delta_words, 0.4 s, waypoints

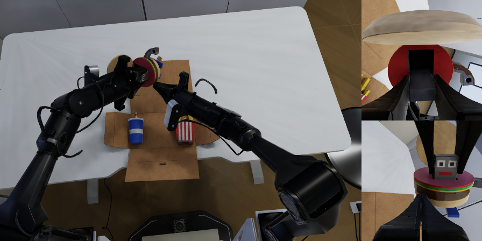R -70 663 353, -81 16 56, 23 -80 55, 0. L -115 619 362, 51 56 65, 22 -82 53, 28. Camera 854, -1 93 36, 100 1 0

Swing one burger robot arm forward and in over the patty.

R right 8 up 8 near 6 tipleft 1 L right 3 down 2 near 2 tipnear 1 close 28
